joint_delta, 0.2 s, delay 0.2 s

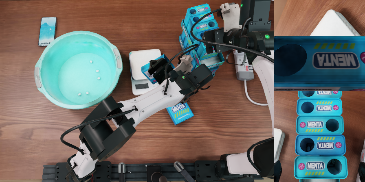R joints 3 91 86 -48 -8 -11, 418 -211 239, 57 16 -80, 27 -96 0, 88. L joints -56 119 90 -50 -49 -5, 348 -28 128, 69 31 -65, -40 -58 -71, 79. Camera 25 43 903, 30 1 -95, -1 -100 -2

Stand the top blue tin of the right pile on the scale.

R500500500500500500501 L530494493546441325459
